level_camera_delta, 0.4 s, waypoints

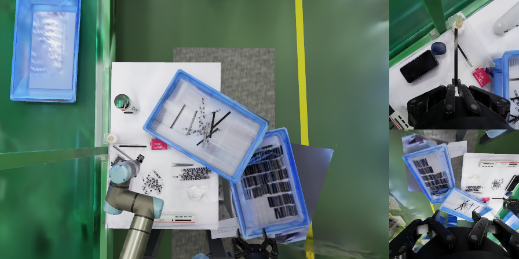R 203 888 -329, 2 88 48, -100 1 2, 88. L -279 1206 -128, -1 100 1, 57 0 82, 9. Camera 1323, 0 100 4, 100 0 0

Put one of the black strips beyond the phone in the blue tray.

L556464563504551504492
